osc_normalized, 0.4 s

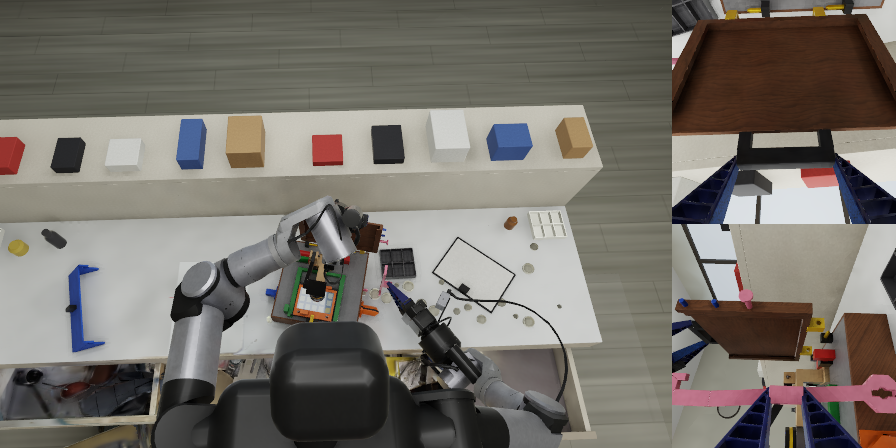R 369 -196 131, 85 53 3, 5 -3 -100, 24. L 514 -65 295, 49 -11 -87, 22 98 0, 76. Camera -1 -26 1341, 42 -2 -91, -4 -100 1

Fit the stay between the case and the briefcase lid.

[0.012, 0.079, -0.041, 0.003, -0.004, 0.002, 1.00, 0.000, 0.000, 0.000, 0.000, 0.000, 0.000, 0.33]
